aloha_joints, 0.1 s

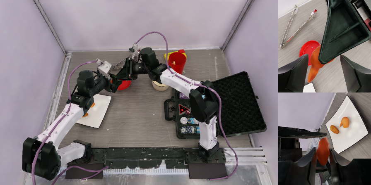R joints 37 115 92 0 -40 49, 351 129 237, 16 94 -30, 37 -34 -86, 22. L joints -17 65 44 5 22 7, 339 141 243, 75 -61 -26, -63 -77 -1, 56. Camera -167 5 971, 50 2 -87, 0 -100 -3
[-0.294, 1.131, 0.761, 0.083, 0.378, 0.120, 0.64, 0.651, 2.008, 1.601, -0.001, -0.700, 0.853, 0.25]

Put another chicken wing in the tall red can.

[-0.261, 1.074, 0.772, -0.004, 0.403, 0.133, 0.67, 0.611, 1.969, 1.584, -0.039, -0.704, 0.813, 0.00]
